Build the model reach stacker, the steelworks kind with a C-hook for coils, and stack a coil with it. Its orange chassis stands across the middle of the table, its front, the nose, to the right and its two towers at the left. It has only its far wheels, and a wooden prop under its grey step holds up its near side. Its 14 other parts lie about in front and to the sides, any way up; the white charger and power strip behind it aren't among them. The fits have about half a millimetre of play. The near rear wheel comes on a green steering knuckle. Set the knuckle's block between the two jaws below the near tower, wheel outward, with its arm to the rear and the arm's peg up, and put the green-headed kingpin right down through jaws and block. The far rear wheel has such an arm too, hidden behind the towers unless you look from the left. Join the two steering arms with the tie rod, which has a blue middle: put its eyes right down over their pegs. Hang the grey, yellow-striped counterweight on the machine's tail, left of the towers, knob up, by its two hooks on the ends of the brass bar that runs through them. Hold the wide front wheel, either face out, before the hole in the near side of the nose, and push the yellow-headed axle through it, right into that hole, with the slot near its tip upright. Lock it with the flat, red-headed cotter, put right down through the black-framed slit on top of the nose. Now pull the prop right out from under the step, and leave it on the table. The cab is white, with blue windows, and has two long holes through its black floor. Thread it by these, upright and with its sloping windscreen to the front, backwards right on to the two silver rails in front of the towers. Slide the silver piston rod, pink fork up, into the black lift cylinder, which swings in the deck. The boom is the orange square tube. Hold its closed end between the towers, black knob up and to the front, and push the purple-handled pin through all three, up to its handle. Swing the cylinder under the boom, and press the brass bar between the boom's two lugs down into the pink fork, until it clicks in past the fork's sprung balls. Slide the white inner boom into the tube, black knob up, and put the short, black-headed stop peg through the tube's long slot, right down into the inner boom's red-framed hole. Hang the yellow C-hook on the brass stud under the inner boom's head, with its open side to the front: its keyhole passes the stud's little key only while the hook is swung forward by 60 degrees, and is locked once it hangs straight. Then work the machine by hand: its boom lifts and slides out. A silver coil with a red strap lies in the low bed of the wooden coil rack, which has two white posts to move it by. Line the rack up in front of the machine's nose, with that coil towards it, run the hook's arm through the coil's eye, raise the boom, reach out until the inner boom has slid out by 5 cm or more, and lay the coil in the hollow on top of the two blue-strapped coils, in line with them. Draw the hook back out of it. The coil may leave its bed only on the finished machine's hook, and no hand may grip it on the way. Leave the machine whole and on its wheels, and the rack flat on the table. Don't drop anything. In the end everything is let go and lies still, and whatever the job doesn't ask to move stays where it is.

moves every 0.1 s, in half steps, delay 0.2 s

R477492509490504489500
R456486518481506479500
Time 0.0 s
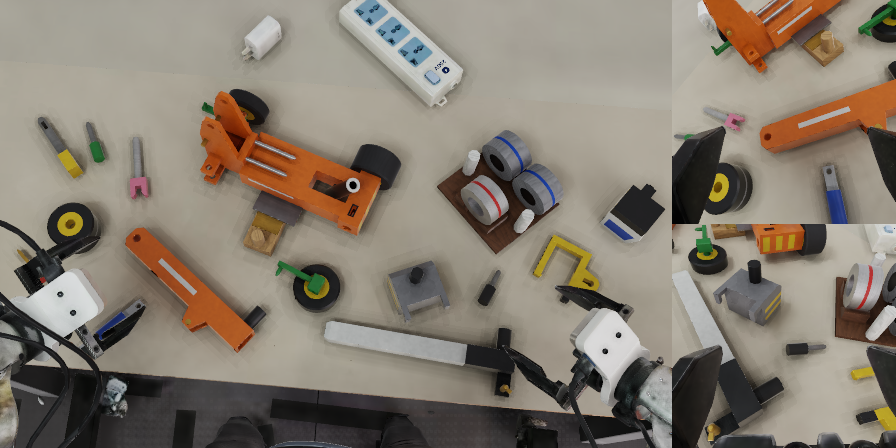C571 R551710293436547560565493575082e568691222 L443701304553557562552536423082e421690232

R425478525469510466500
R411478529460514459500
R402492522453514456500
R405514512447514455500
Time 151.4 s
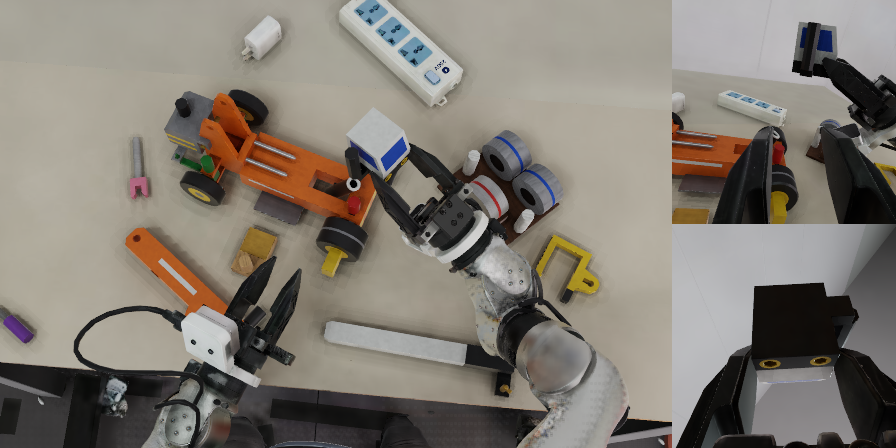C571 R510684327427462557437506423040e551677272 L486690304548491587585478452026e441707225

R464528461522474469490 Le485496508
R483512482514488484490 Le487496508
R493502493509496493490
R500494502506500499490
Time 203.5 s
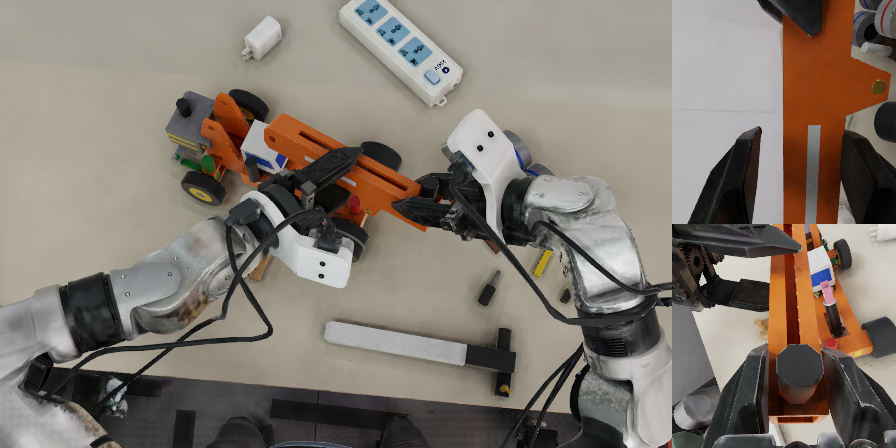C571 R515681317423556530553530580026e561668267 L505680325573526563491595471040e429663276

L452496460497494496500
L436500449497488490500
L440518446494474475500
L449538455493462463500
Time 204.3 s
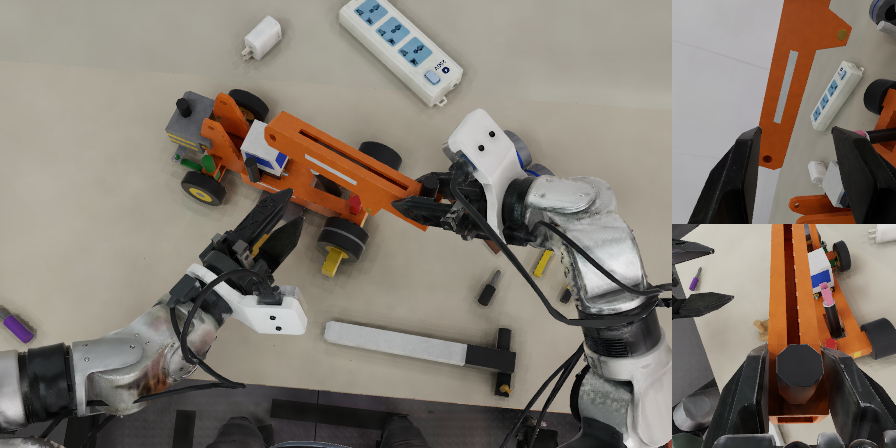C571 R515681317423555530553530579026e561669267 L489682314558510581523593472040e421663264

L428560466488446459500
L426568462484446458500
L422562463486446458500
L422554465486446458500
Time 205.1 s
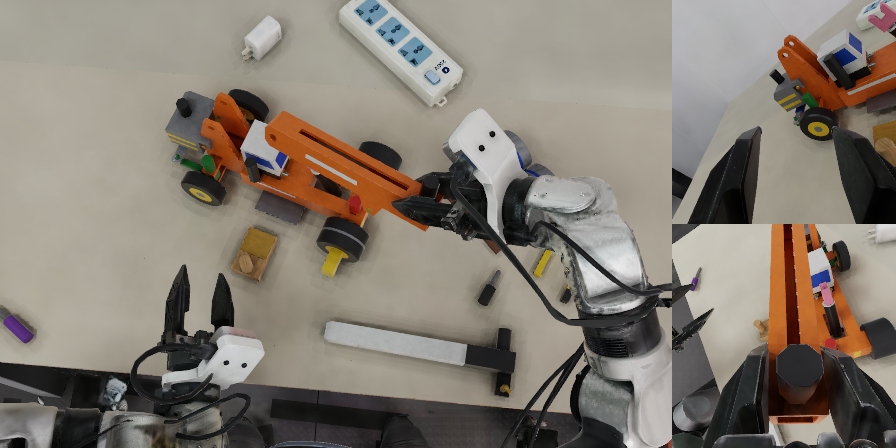C571 R515681317423555531553530579026e561668267 L463701304494507600577564500040e421683256

L419532473496448456500
L419538469493450454500
L415542468491450453500
L412546466489450451500e506500430
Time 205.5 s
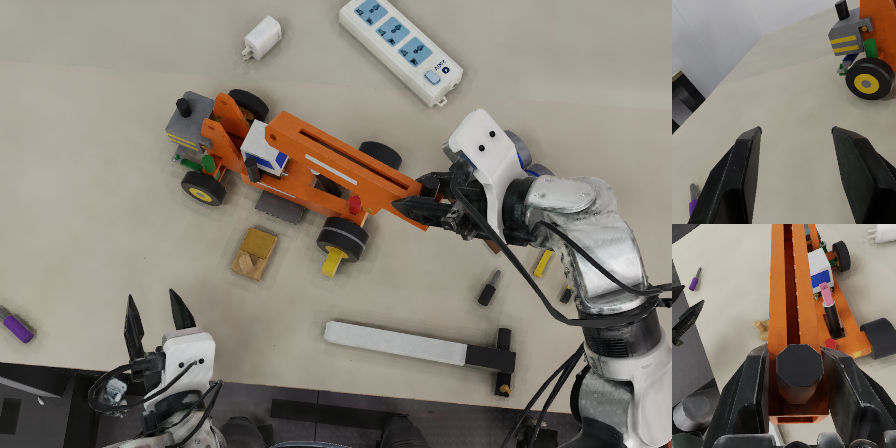C571 R515681317423555531553530579026e561668267 L448706300464514592586543528040e421691241

L410550464486450447500e508498428
L408548467489452449500
L409544471491454449500
L408548467488452447500
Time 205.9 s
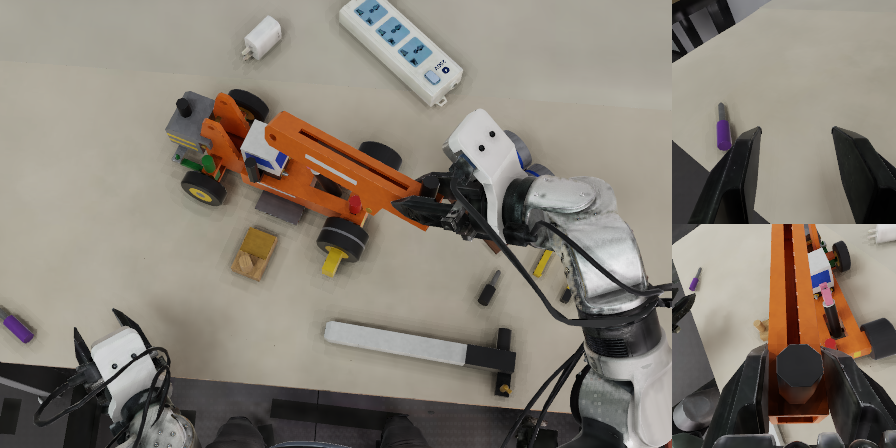C571 R515681317423555531553530579026e561668267 L431714294442532575581520554040e421690230

L427538470490462457500e500482470
L448530475492472469500e503490475
L478518485493488483500
L494514489493498493500
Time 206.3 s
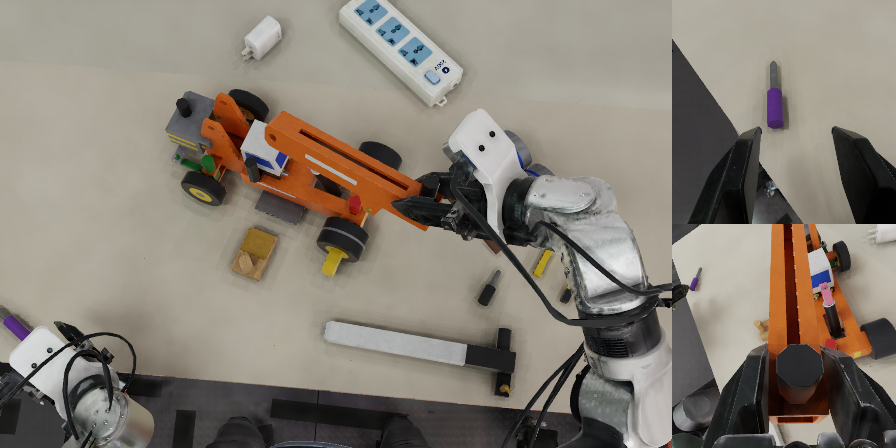C571 R515681317423555530553530579026e561668267 L415719291435551556566501575040e420687226

L504514487493502497500
L506512487494504499500
L506512487494504499500
L507512489494504499500
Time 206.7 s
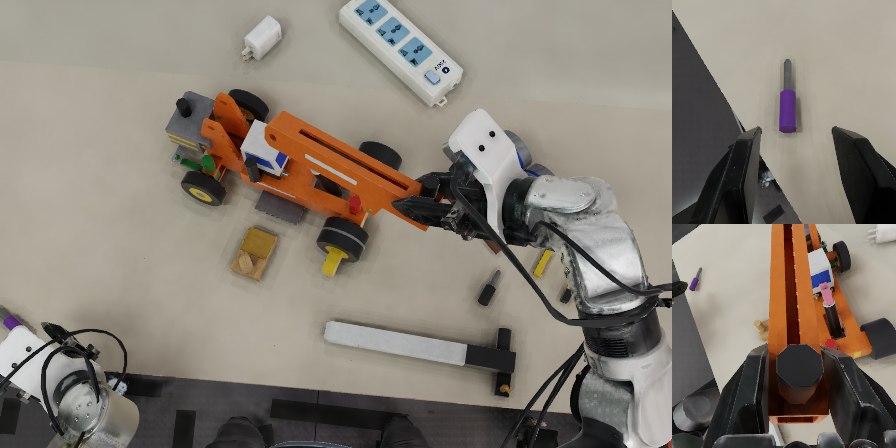C571 R515681317423555530553530579026e561668267 L412720290435554553562498578040e421687225

L507508493
L505506495
L504504497
hold
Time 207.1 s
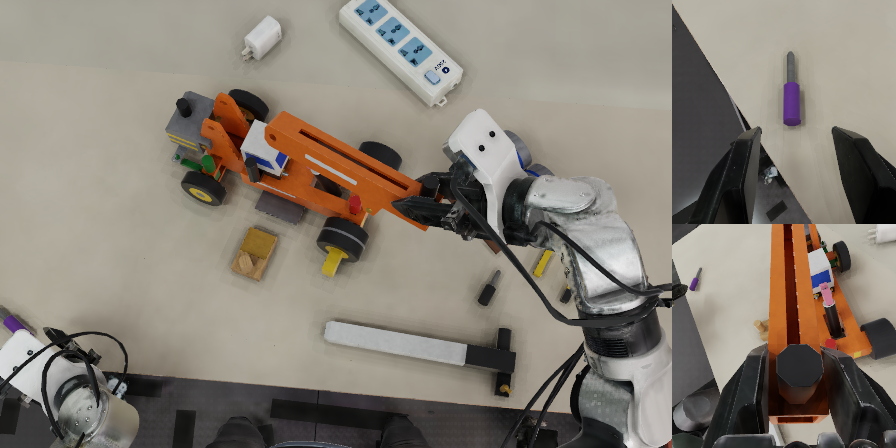C571 R515681317422555530553530579026e561668267 L413721289436556553563499578040e421687224

hold
hold
hold
R485500510511496494490
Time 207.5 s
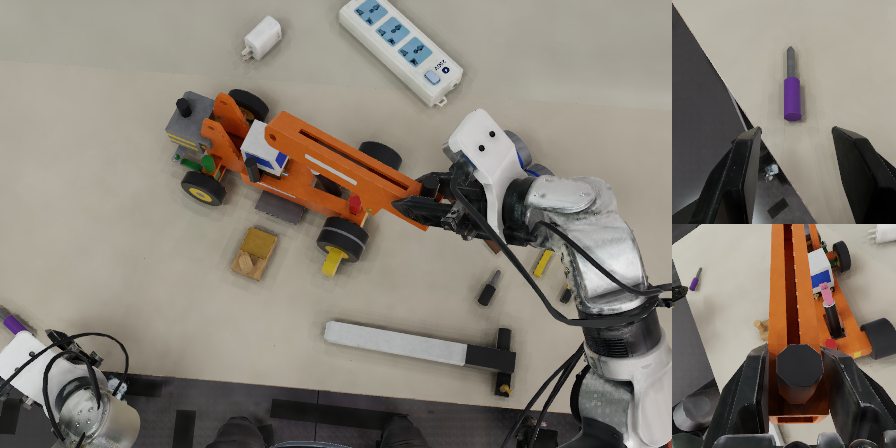C571 R515681317422555530553530579026e560668267 L413722289436556553564500577040e421686224

R473500520522490487490
R456502533537486477490
R449504542544484469490
R446506548550484467490
R449508554551488464490
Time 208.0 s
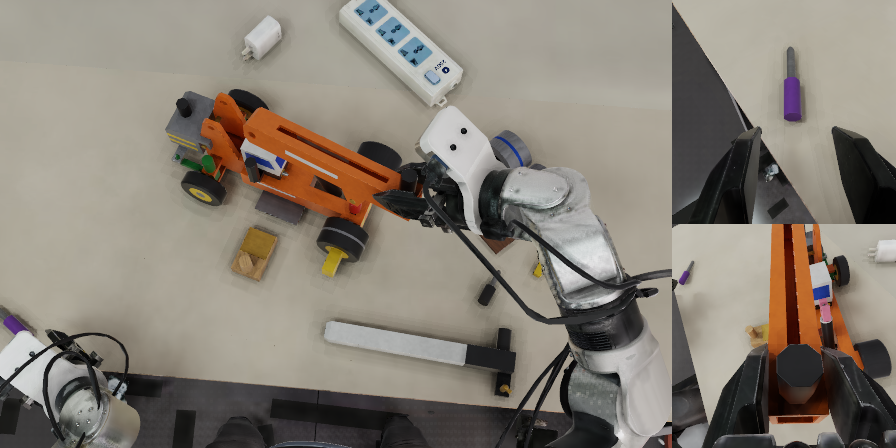C571 R509681320424557532548515586026e558668269 L413722289436556553564500577040e421686224

R457512551546492467490
R467514549540496470490
R478518544533500477490
R483518539529500480490
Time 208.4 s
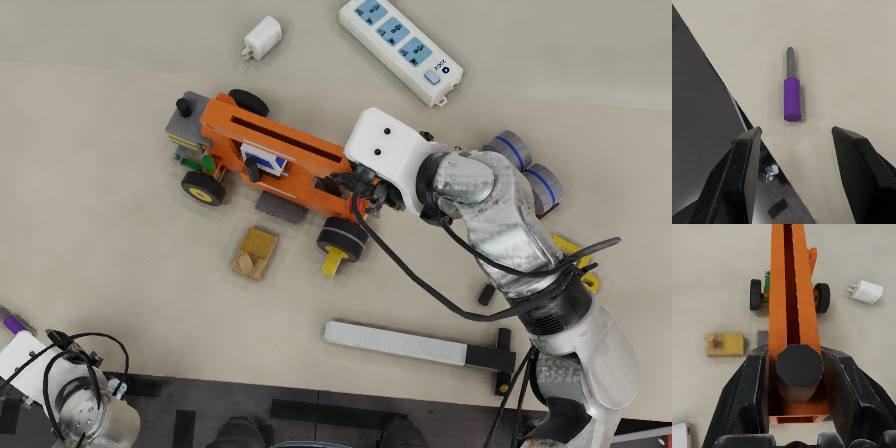C571 R500683327431560541539483590026e552668274 L413722289436556553564500577040e421686224

R494514527518502487490
R502514516509502493490
R503506510506502497490
R503502506
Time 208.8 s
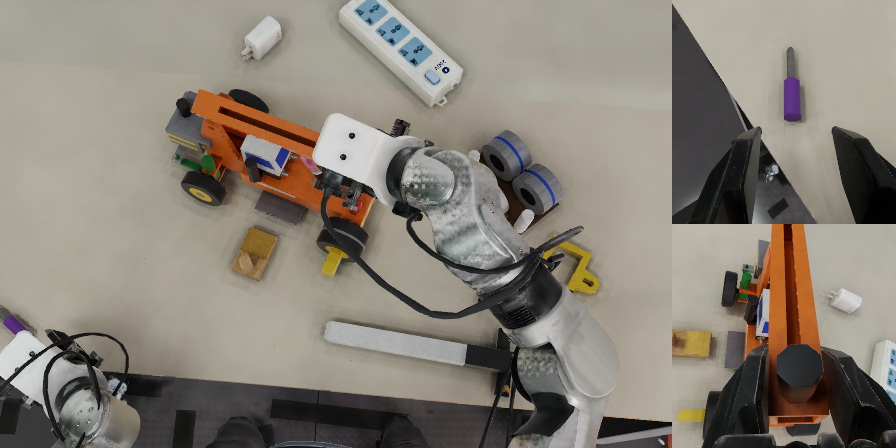C571 R497686332437561548536468588026e548669275 L413722289436556553564500577040e421686224

R503498508
R503498506
R503498506
R503498506
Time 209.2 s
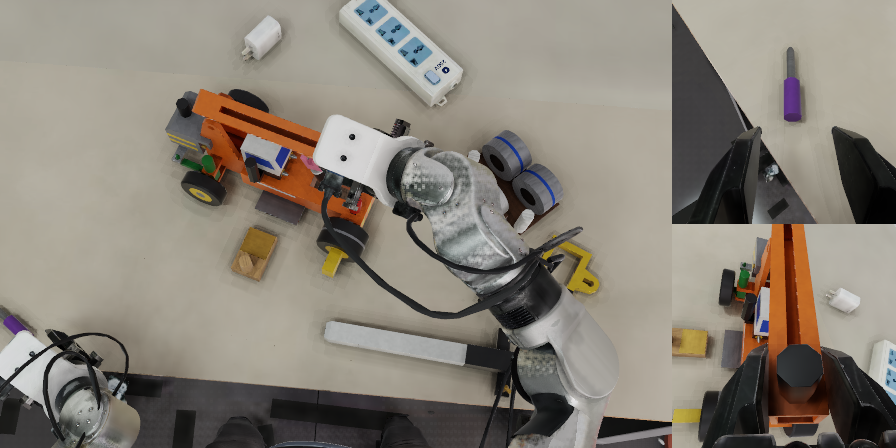C571 R497687332437560548536467587026e548670275 L413722289436556553564500577040e421686224

R501498504
hold
hold
hold
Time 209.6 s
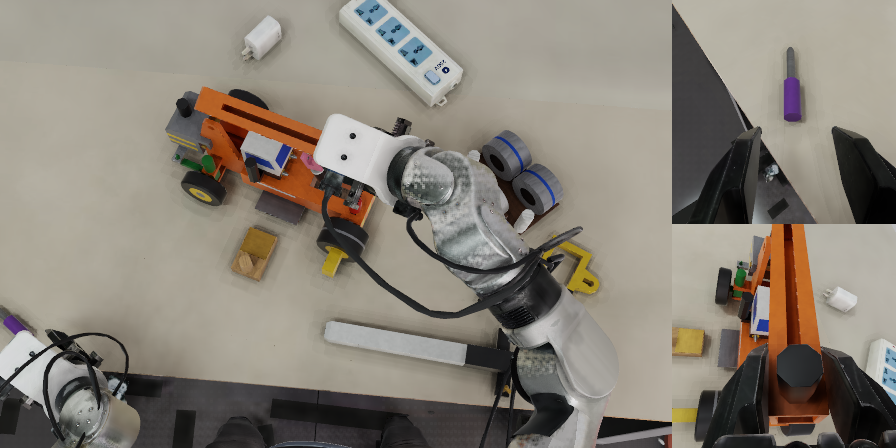C571 R497687333438560550536466587026e548670275 L413722289436556553564500577040e421686224

hold
L487514510
L476526518
L472532518
L478532513
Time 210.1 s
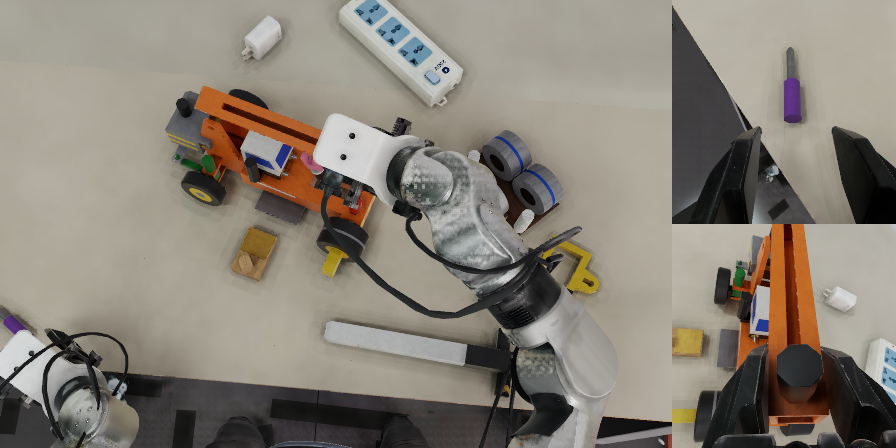C571 R497687333438560550536466587026e548670275 L412723290436556553564500577040e421687224

L481526511
L483522508
L487520506
L491516505
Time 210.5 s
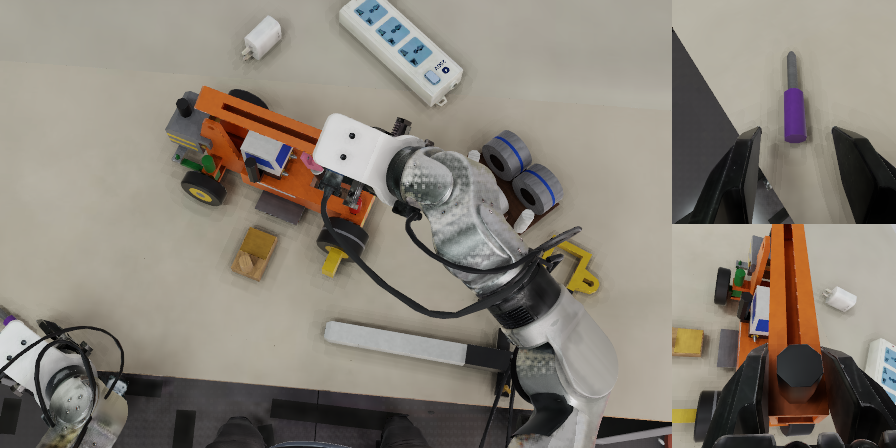C571 R497687333438560550536466587026e548670275 L408727293436555553564500577040e421688226

L491514505
L489514506
L489514508
L493512505
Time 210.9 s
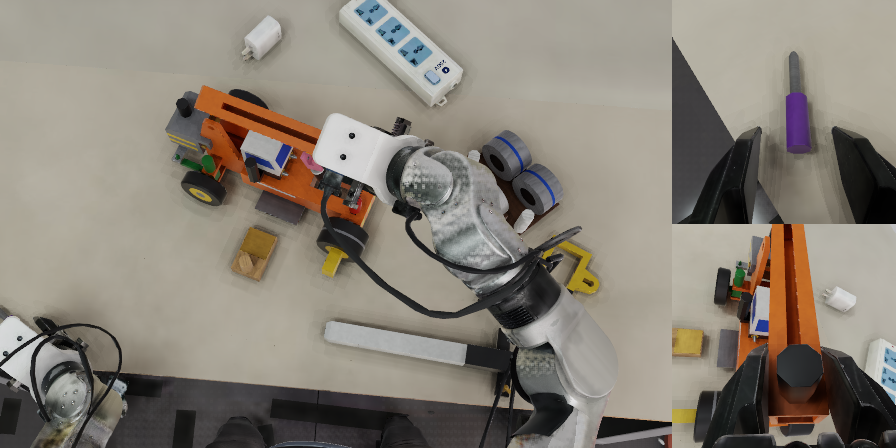C571 R497687333438560550536466587026e548670275 L406729294436555553564501577040e421689227

L496508501
L498506498
L500504500500498498460
L500504498500498498460
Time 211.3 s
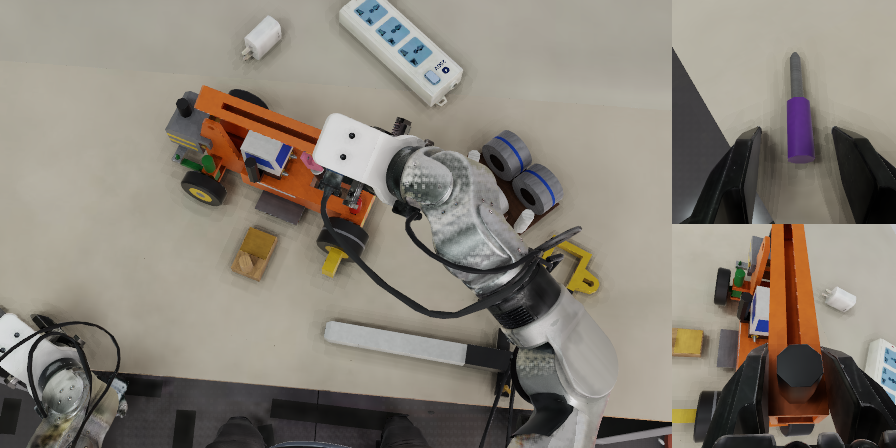C571 R497687333438560550536466587026e548670275 L405730295436556553564501577040e421690228

L500504498500498498474
L500502500500500500488
L498502498500498500488
L498502498500500500488
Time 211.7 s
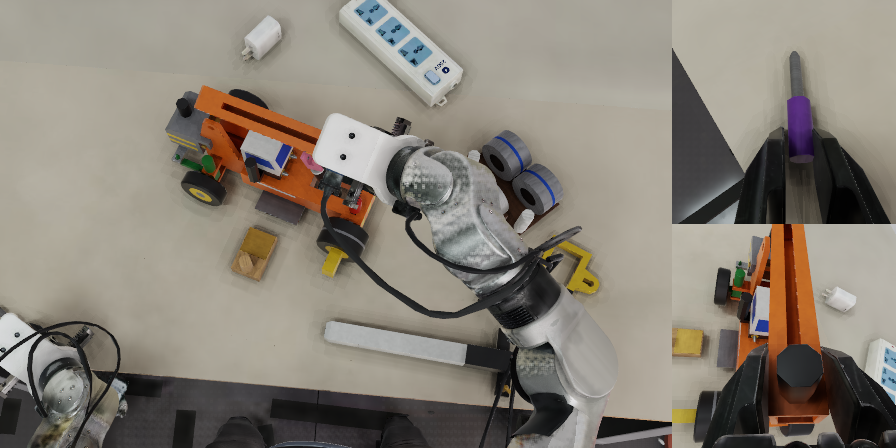C571 R497687333438560550536466587026e548670275 L405730295436556553564500577014e421690228

hold
hold
hold
hold
L500488500
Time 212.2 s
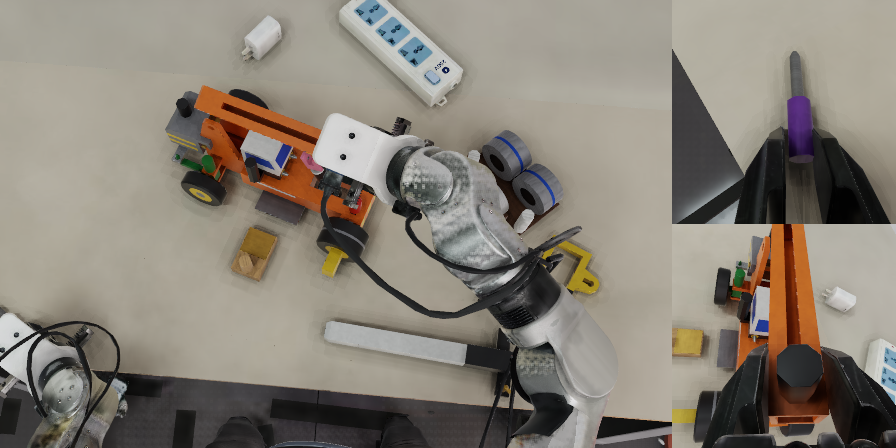C571 R497687333438560550536466587026e548670275 L405730295436555553564500577013e421690228

L500474500
L512456512495514493490
L522444525492526489490
L538440541487542480490
L549444548484552472490
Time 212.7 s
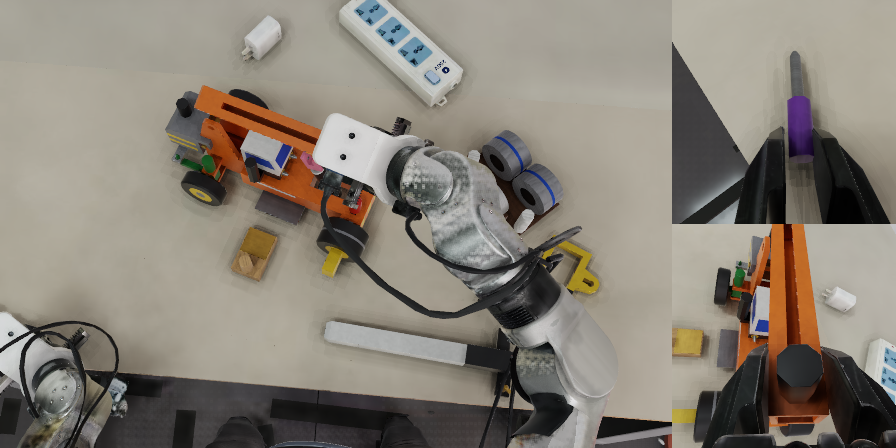C571 R497687333438560550536466587026e548670275 L405727295439559554568503574013e419685228

L561444556485560468490
L567442561487564467490e500514526
L578442566496564470490e505554536
L585444559501568476490
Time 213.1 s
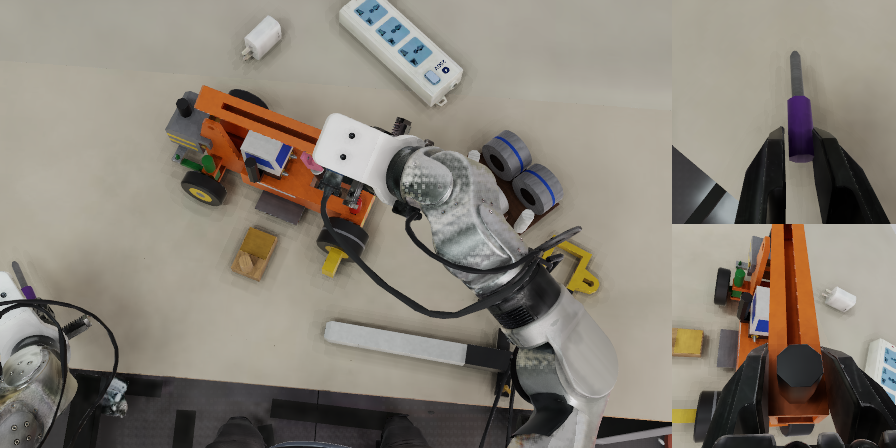C571 R497687333438560550536466587026e548670275 L414718303468572562588498548013e415672232

L591460546506568487490
L600456552522562485490
L605458556532556485490
L605460556536552487490
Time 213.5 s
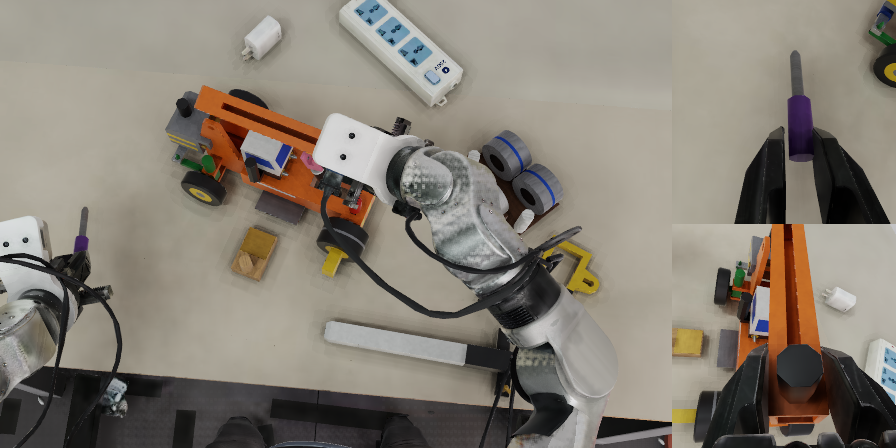C571 R497687333438560550536466587026e548670275 L430709314508572569598482508013e415677239

L592462551535544489490e514532544
L581468547531538492490e516534544
L558476540523528495490
L546484536518520499490
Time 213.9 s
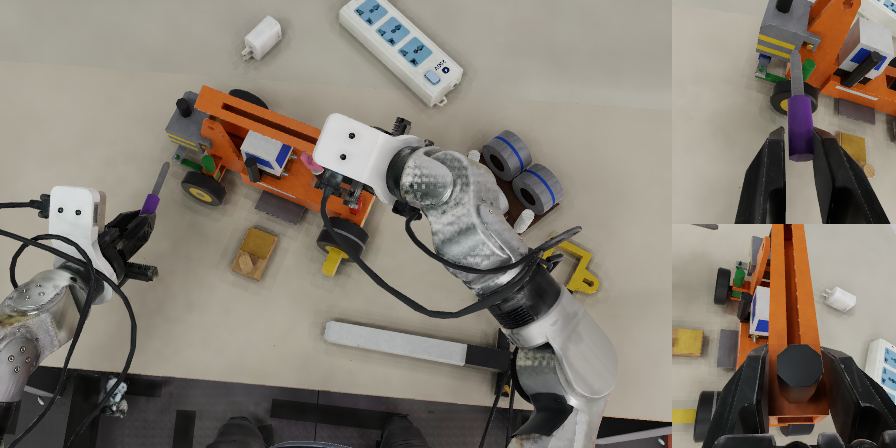C571 R497687333438560550536466587026e548670275 L449703323537555575593474473013e417680247

L527486531512510498490
L514490524506504499490
L502488516
L499486510
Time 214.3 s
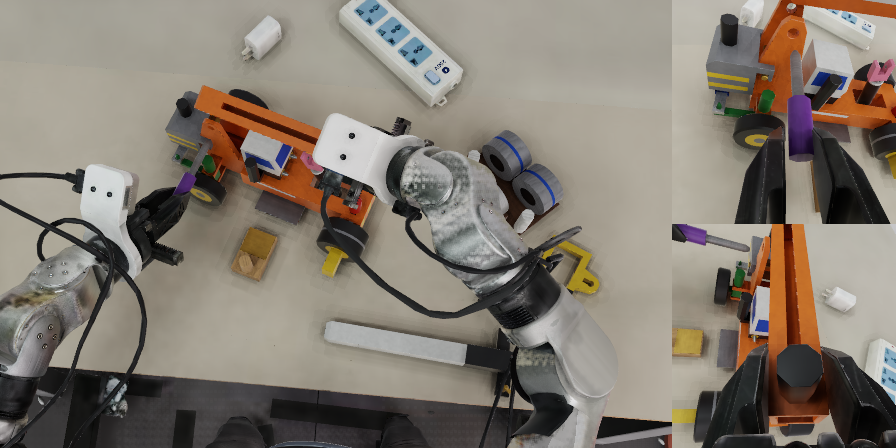C571 R497687333438560550536466587026e548670275 L457702328547548574588475460013e419684253

L499486508506500499490
L501484508506500499490
L499484508506498501490
L501482508506498499490
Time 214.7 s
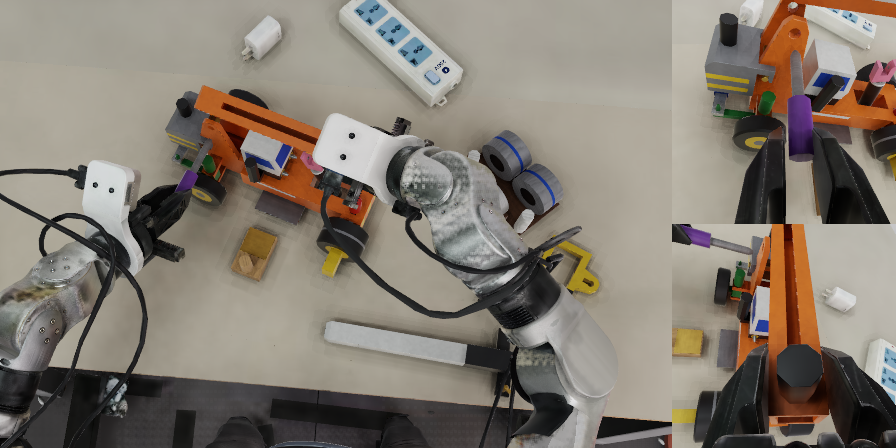C571 R497687333438560550536466587026e548670275 L457702329547549573588474460013e419684254

L501484506506500499490
L501486504
L500490502
L500494502
